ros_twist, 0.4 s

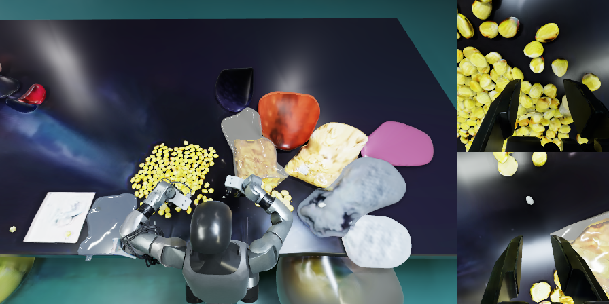R 305 -55 82, 10 41 -91, 97 -25 -1, 29. L 259 207 67, 7 -13 -99, -86 49 -13, 46. Camera -124 -47 1127, 53 3 -85, 5 -100 -1

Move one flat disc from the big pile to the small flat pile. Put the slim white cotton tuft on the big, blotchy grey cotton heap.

right_twist: {linear: {x: 0.007, y: 0.111, z: -0.037}, angular: {x: -0.20, y: 0.07, z: 0.23}}
right_gripper: {position: 0.028}
left_twist: {linear: {x: -0.026, y: 0.115, z: -0.020}, angular: {x: 0.38, y: -0.10, z: -0.74}}
left_gripper: {position: 0.046}
